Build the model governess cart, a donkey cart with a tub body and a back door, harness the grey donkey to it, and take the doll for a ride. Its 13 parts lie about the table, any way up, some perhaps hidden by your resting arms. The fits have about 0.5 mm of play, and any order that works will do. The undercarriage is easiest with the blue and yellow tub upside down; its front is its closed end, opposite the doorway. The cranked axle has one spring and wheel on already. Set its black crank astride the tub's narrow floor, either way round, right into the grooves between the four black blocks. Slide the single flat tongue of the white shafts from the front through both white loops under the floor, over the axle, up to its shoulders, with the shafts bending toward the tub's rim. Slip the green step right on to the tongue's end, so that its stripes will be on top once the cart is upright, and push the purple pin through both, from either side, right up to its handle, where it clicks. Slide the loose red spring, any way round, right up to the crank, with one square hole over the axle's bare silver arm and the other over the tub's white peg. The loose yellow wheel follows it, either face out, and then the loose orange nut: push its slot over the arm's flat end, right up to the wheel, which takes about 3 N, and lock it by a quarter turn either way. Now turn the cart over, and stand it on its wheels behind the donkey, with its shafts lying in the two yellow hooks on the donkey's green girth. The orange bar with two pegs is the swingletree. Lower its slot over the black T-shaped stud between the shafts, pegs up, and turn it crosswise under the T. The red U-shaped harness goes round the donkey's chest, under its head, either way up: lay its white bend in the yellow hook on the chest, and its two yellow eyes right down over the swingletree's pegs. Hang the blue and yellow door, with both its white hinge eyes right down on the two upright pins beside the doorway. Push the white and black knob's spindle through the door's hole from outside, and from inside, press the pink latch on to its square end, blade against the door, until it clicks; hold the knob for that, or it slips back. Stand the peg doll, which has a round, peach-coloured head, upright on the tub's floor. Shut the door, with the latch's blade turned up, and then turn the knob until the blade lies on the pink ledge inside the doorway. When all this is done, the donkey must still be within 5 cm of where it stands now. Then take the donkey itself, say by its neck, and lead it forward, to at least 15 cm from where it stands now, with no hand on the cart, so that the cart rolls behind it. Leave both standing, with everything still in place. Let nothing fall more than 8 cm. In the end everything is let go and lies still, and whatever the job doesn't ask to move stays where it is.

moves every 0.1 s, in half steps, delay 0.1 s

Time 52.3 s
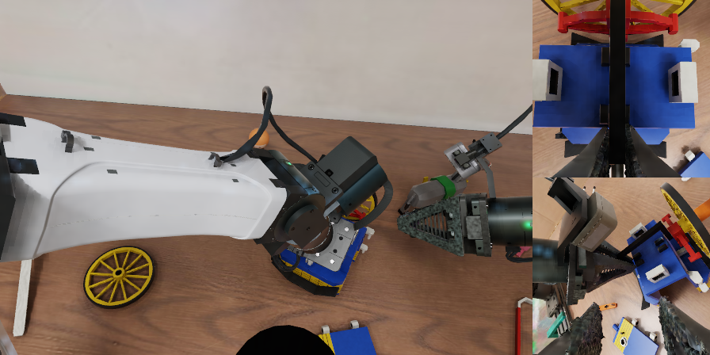C545 R550594322418547532556558559039 L525616329528586543585499447008

hold
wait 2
L496504498496502502492
L490508497492502505492
L490508497493502507492
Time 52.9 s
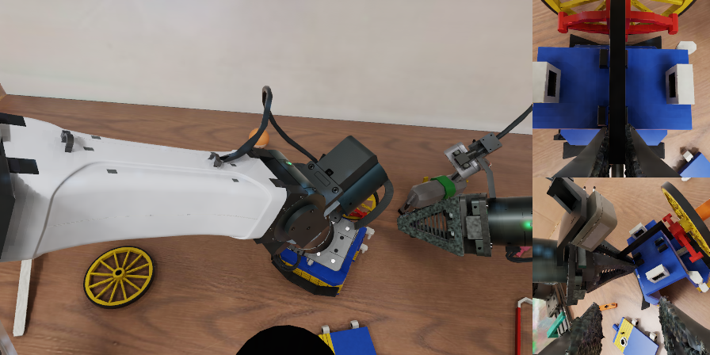C545 R550594322418547532556558559039 L525616329528586542585498447008

L490510499494502505492
L494508499
L494510499
L494510499
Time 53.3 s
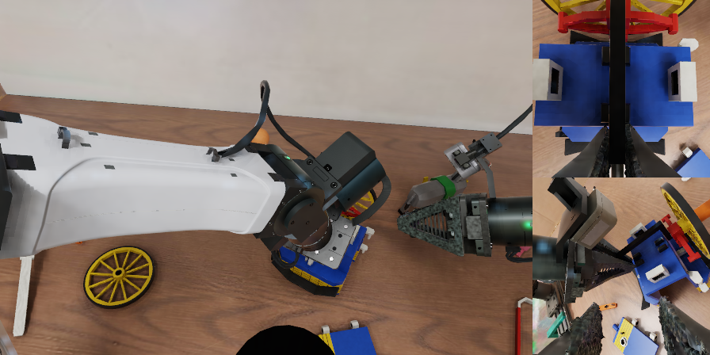C545 R550594322418547532556558559039 L525616328528587540585497447008

L494510499
L494510499
L494510499
L496508498
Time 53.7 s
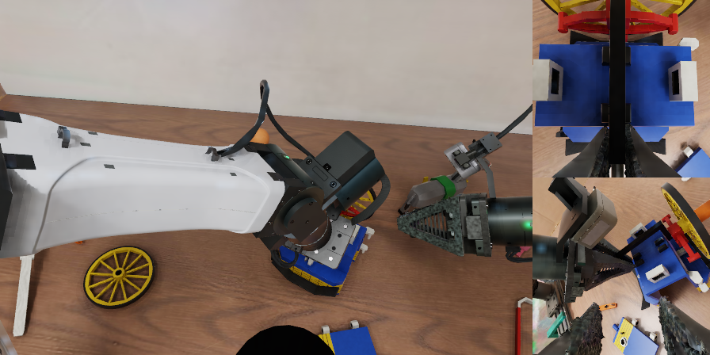C545 R550594322418547532556558559039 L524616329528587540584497446008

L496508498
L498508498
L498508498
L498506498
L498506498
L498506498
L498506500
L498506500
L498506500
L500506498
L500506498
L500506498
L500506498
L500506498
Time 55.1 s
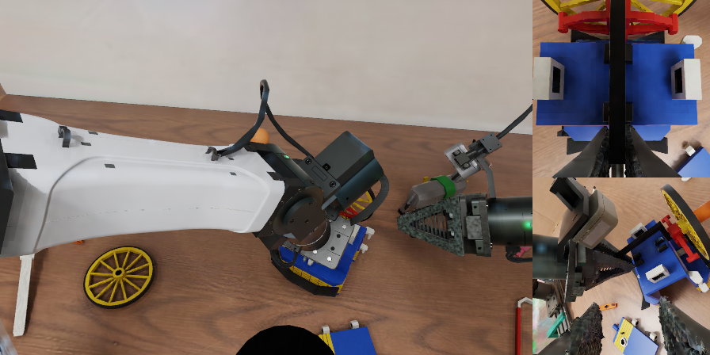C545 R550594322418547532556558559039 L524616329527588540584498446008

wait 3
L500506498
L500512498
L498512498
L498510498
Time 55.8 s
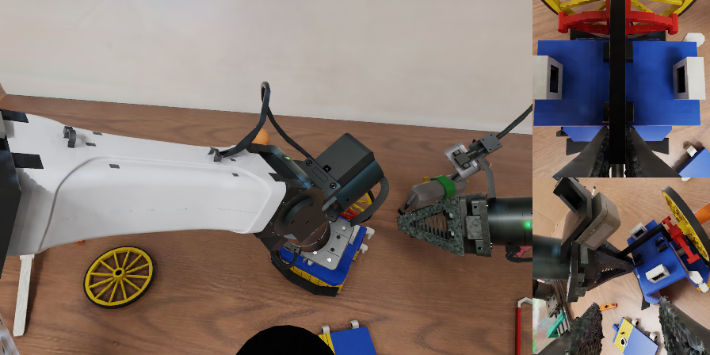C545 R550594322418547532556558559039 L524617328527588539584498446008

L500506498
L500504500
L500504500
L500504500
hold
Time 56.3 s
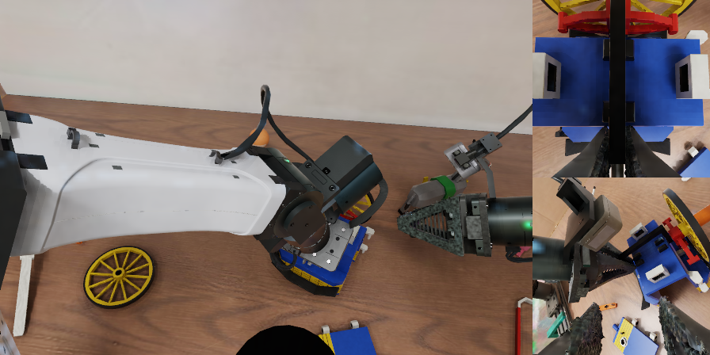C545 R550594322418547532556558559039 L524618328527588539584498446008

hold
L500504498
L500506498
L500510498
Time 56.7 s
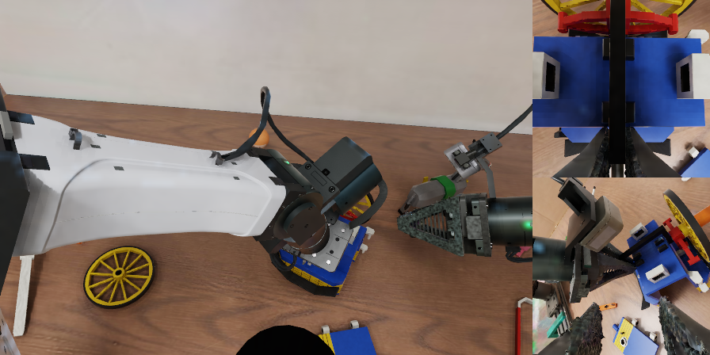C545 R550594322418547532556558559039 L524618328527588540584498446008

L500516498
L498520498
L500500500500500500492
L500500500
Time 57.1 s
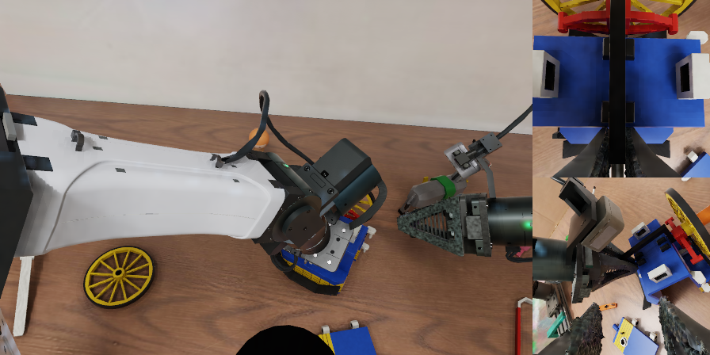C545 R550594322418547532556558559039 L525619329529587541584497446008

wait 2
L500502500
L500506498497502506492
L500512498497502506492
L500516498
L500522498
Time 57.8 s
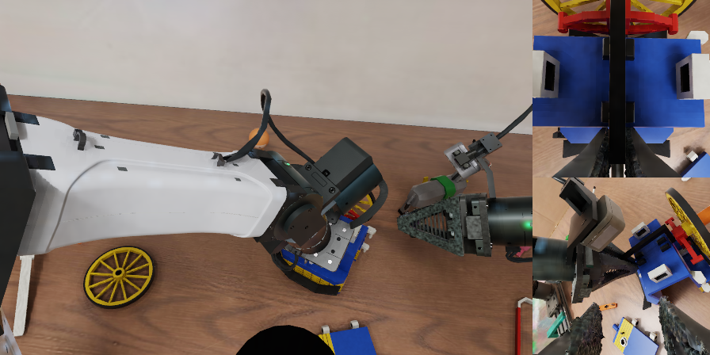C545 R550594322418547532556558559039 L525618329528587540584498446008

L500528498
L500534498
L500500500500500500492
L500500500
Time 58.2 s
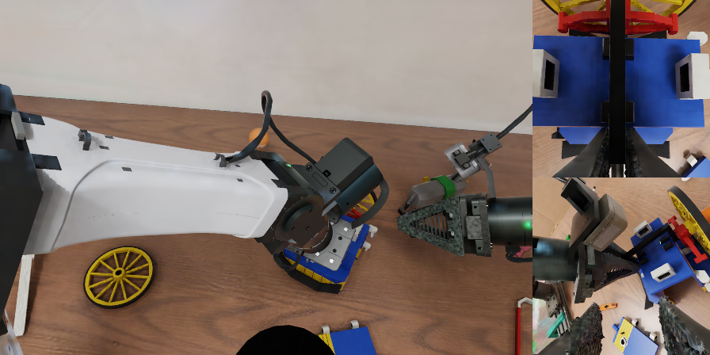C545 R550594322418547532556558559039 L526619330529586541584497446008

hold
hold
L500490498500500500492
L500478498
L500478498
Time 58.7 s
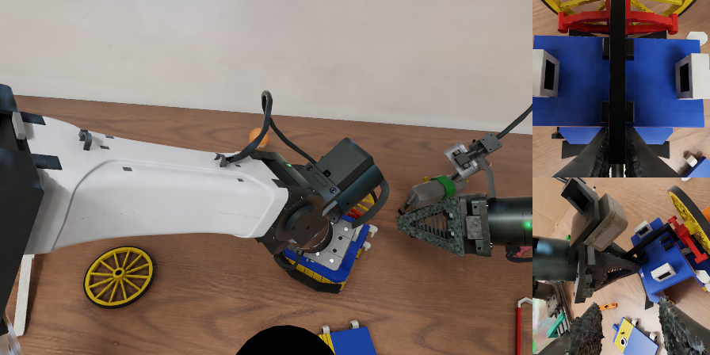C545 R550594322418547532556558559039 L526619330529586541584497446008

L502480502
L504480502
L504480502
L504480502
L504480502
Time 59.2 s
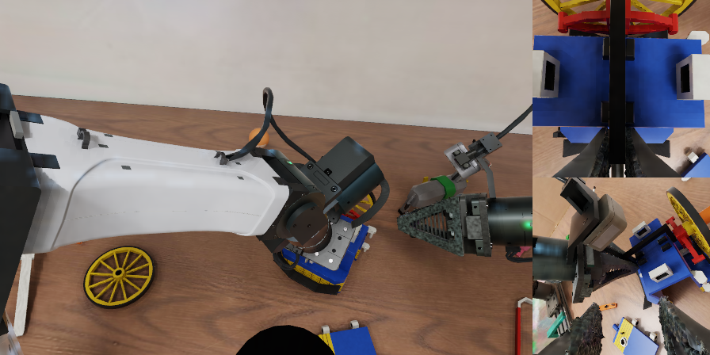C545 R550594322418547532556558559039 L525618329528587540584498446008

L504480504
L506480503
L506482503
L506482503504500496492
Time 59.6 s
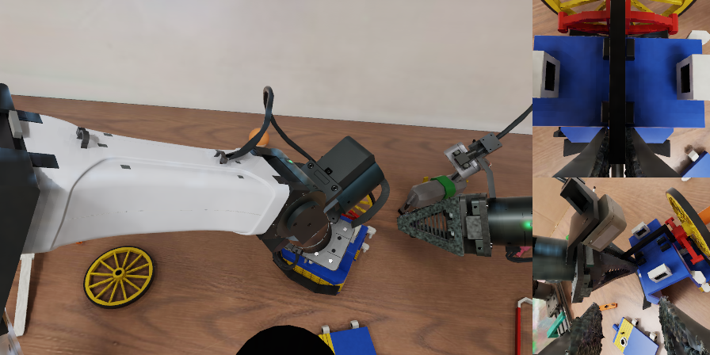C545 R550594322418547532556558559039 L525618329527588540584498446008

L506482503504500496492
L506482503
L504486504
L502492502
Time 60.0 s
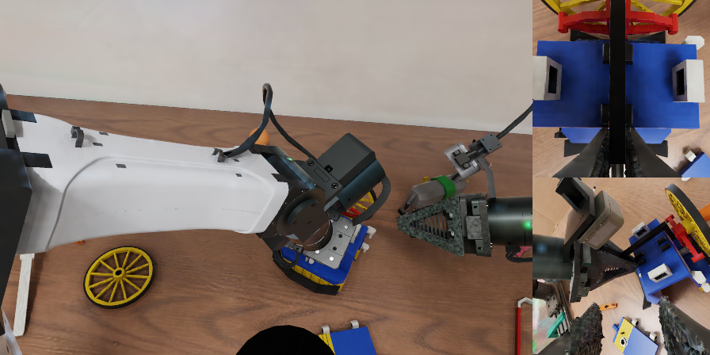C545 R550594322418547532556558559039 L525617329528587541584498446008

hold
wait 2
L498506498498502502492
L494510497497502506492
L494510497496502504492
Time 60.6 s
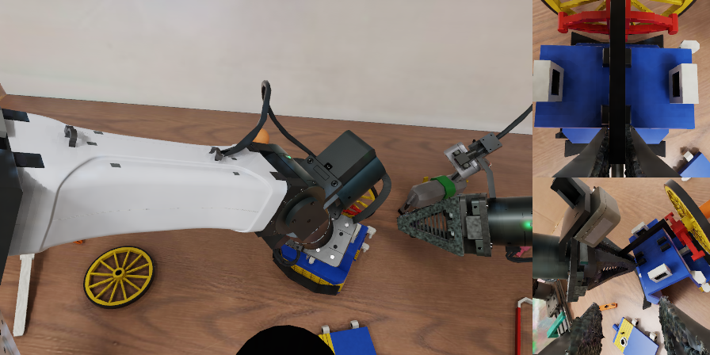C545 R550594322418547532556558559039 L525616329528587541584498446008

L496508498
L498508498
L498508498
L498508498
L498508498
L498508498
L498508498
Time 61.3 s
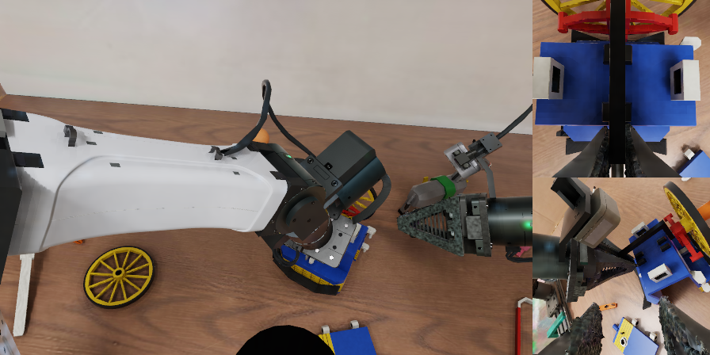C545 R550594322418547532556558559039 L525616329528587540584498446008

L498508500
L496508500
L496506500
L496506500
L496506502
L498506502
L498506500
L498506500
L500506500
L500506500
L500506500
L500504500
L500504500
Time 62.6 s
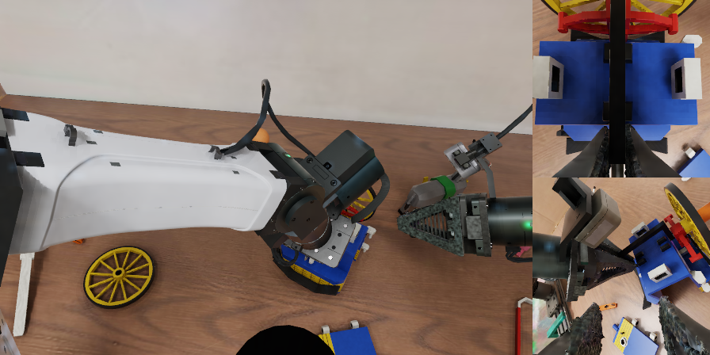C545 R550594322418547532556558559039 L525617329528587540584498446008

hold
L498506500
L498510500
L498510500
L498510500
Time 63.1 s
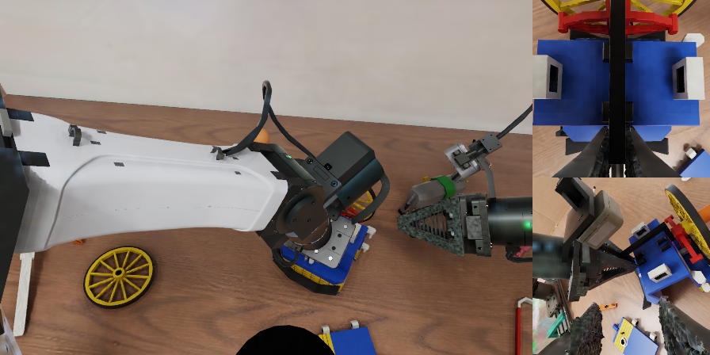C545 R550594322418547532556558559039 L525617329528588540584498446008

L496510498
L496508498
L496508498
L496508498
L496508498
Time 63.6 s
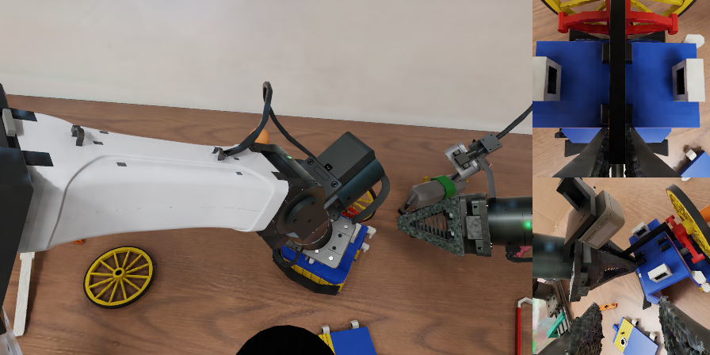C545 R550594322418547532556558559039 L525617329528587540584498446008

L494508497
L496508496
L496504498
hold
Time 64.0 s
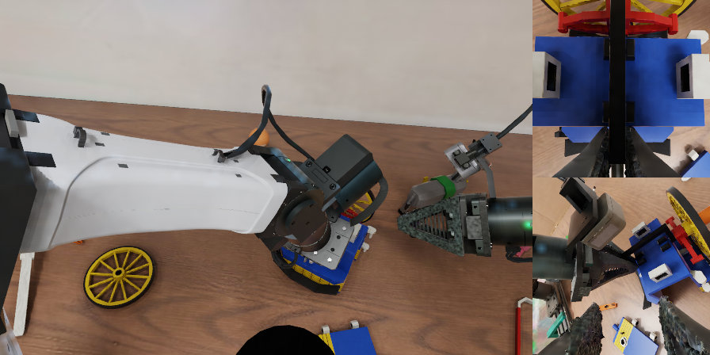C545 R550594322418547532556558559039 L525618329528588540584498446008

hold
L498504498
L500506498
L498510498
L498514498
L500500500
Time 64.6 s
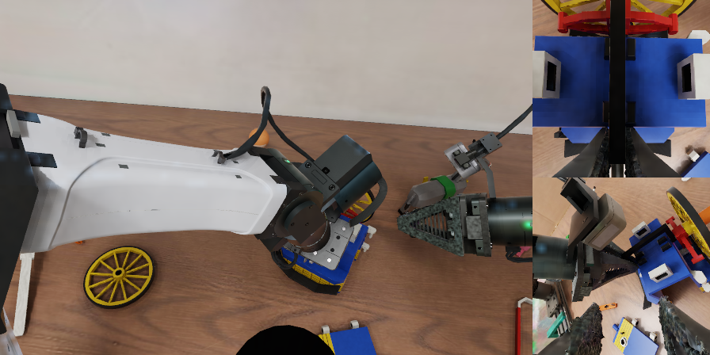C545 R550594322418547532556558559039 L525618329528587540584498446008

L500500500500500500492
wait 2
L502502498498502502492
L504506496498502504492
L504510496
L504516496
L502522496
L502528496
L501532494
L497538492497502506492
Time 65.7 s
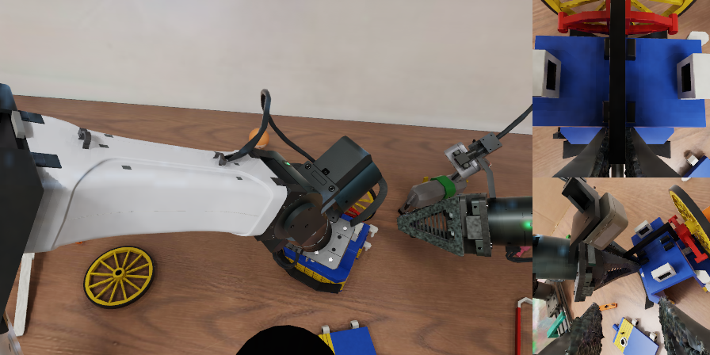C545 R550594322418547532556558559039 L526619330530586541584497446008

L495544490495502507492
L493546489495502509492
L490548485493502509492
L500500500500500500492
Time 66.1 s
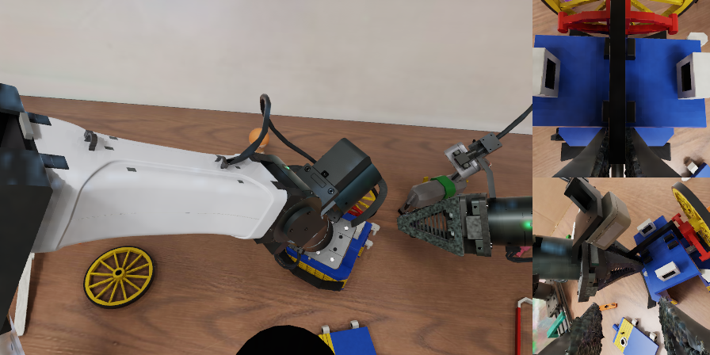C545 R550594322418547532556558559039 L527619331531585543584496446008

L500500500
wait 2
L500494500
L500488498
L500482498
L500476500
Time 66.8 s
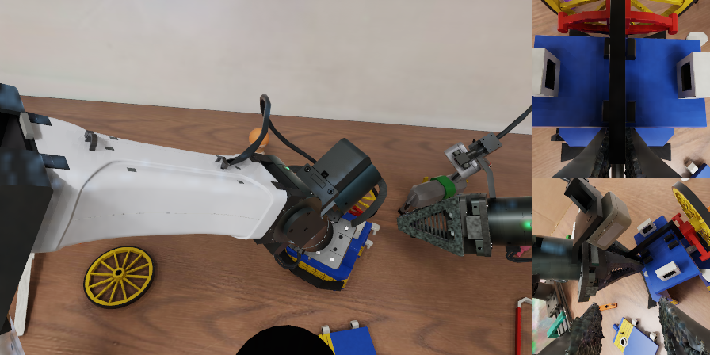C545 R550594322418547532556558559039 L526619331531585542584497446008

L502476500
L504478502
L504478502
L504478502
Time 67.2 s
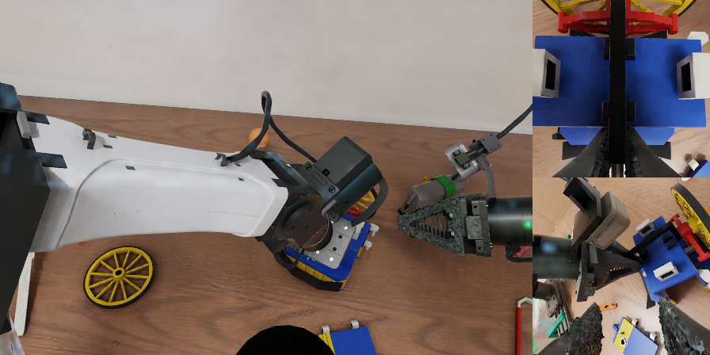C545 R550594322418547532556558559039 L526619331530586542584497445008

L504478504
L504478502
L506480503504500496492
L506480503503500494492
L506480503503500494492
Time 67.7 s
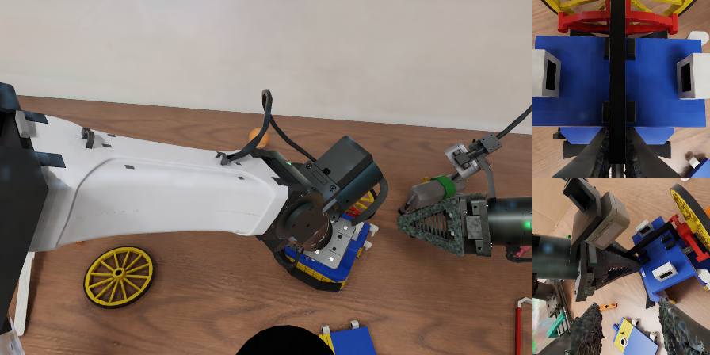C545 R550594322418547532556558559039 L526619330529586541584498445008

L506480503503500494492
L506482503504500496492
L506486503
L504492504
L504494502
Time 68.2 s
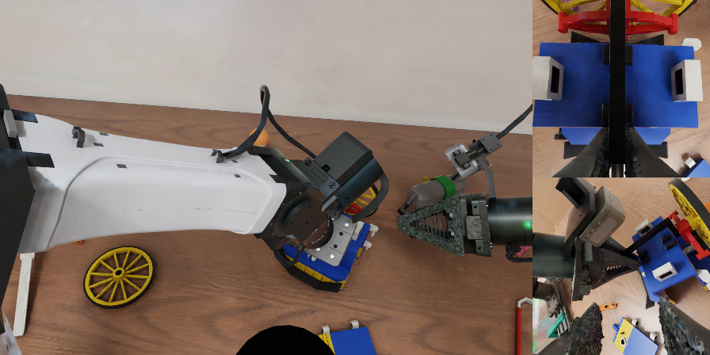C545 R550594322418547532556558559039 L526617331530586542584497445008

L502496502
L502496502
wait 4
R498474500500500500506
R498448500500500500506
R500430516494504499506
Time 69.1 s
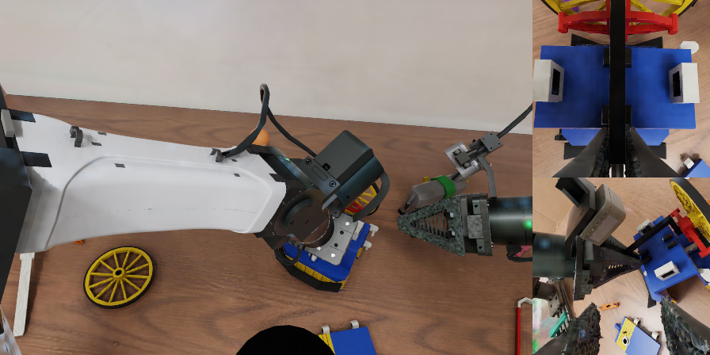C545 R550593322417547531556559558044 L526616331531585542584497445008

R503424528486508499500
R501442534478510498500
R504468538470512499500
R504490538462514500500
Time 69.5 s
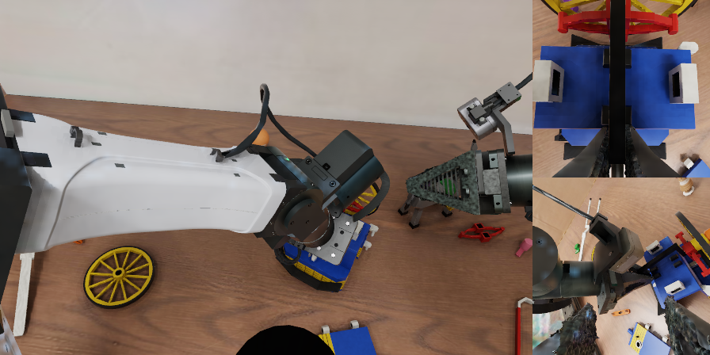C545 R550581326418548531557561555048 L526616331531585542584497445008

R506496540458516498500
R506496544456518498500
R507496548453520497500
R507500550451522497500
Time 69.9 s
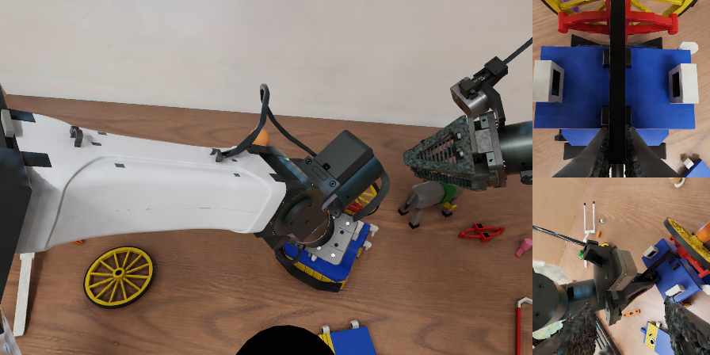C545 R551578334419553527559572537048 L526616331531585542584497445008

R505504552449524495500
R503512552451526495500
R501518552451528493500
R501522546451530493500
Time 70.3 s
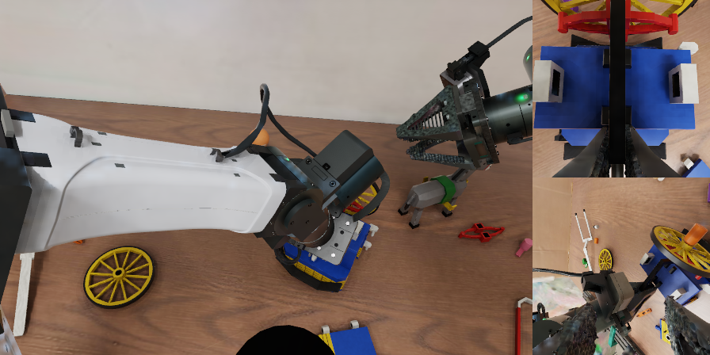C545 R551577342421557523561577517048 L526616331531585542584497445008

R500526542455530492500
R502530538457528494500
R501532534461526494500
R501540534463524494500
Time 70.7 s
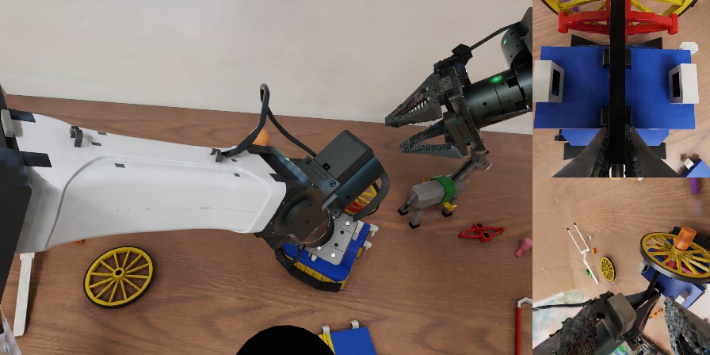C545 R550580350425563520563577490048 L526616331531585542584497445008

R499544534465522491500
R501558528469520493500
R502570524475518492500
R503576514483512494500
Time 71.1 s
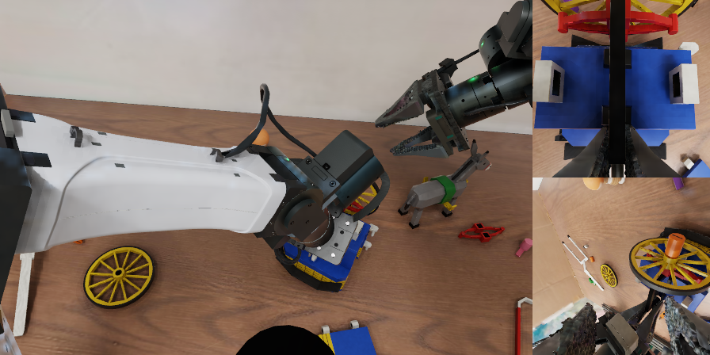C545 R550586355428567518562574473048 L526616331531585542584497445008

R502580500481508496500
R501578494483504496500
R501566494487502495500
R501558492491502495500
